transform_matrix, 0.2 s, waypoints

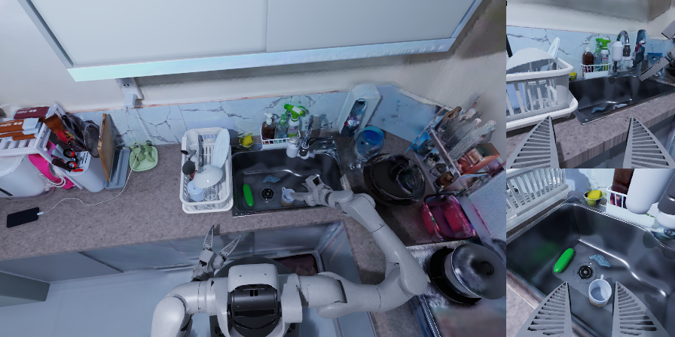R 489 -238 297, 55 38 -74, 58 -82 1, 70. L 288 113 305, 88 -40 -26, -42 -91 0, 119. Camera -91 -2 1462, 52 -2 -85, -4 -100 -1
right matrix: 0.604 0.578 0.549 0.489 0.432 -0.816 0.383 -0.238 0.669 0.005 -0.743 0.297; gripper: 0.070
left matrix: 0.232 -0.417 0.879 0.288 -0.109 -0.909 -0.402 0.113 0.967 -0.003 -0.256 0.305; gripper: 0.119

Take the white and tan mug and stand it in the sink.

done
